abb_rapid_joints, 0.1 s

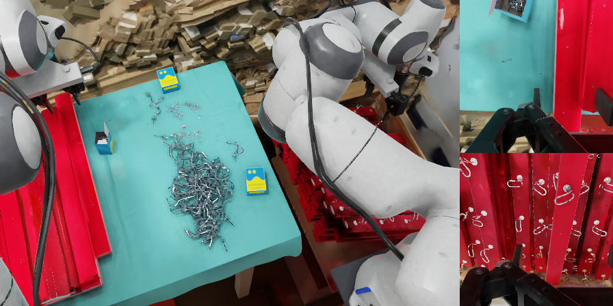R joints -149 -80 117 -111 83 107 11, 450 -554 -91, -14 17 -97, 99 6 -13, 88. L joints -3 35 -3 -100 -2 130 -7, 636 225 79, -10 -4 -99, 0 100 -4, 60. Camera -55 69 987, 43 -16 -89, -35 -94 0
T_ROB_R: MoveAbsJ [-149.0,-79.9,116.5,-110.8,82.8,106.8,11.5], vmax, fine, tool0;
T_ROB_R: g_MoveTo 87.6;
T_ROB_L: MoveAbsJ [-3.4,34.7,-3.3,-100.2,-1.8,129.8,-6.5], vmax, fine, tool0;
T_ROB_L: g_MoveTo 60.2;

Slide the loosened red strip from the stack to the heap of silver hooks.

T_ROB_L: MoveAbsJ [-4.3,40.8,-2.1,-90.5,0.3,126.7,-7.1], vmax, fine, tool0;
T_ROB_L: g_MoveTo 60.5;
